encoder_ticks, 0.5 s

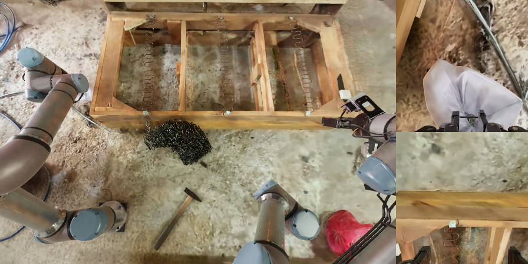R joints 45 -126 111 -94 -71 -41, 371 -490 412, 45 2 -89, 0 100 2, 88. L joints 96 -65 91 -126 -87 -16, 655 653 141, 17 7 -98, -39 92 0, 25. Camera 137 4 1044, 28 -1 -96, 0 -100 1
2560,618,3313,982,1238,1582,88,3143,1308,3088,610,1060,1870,25

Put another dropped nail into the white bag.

2560,618,3313,982,1238,1582,88,3149,1401,3111,494,1058,1876,0
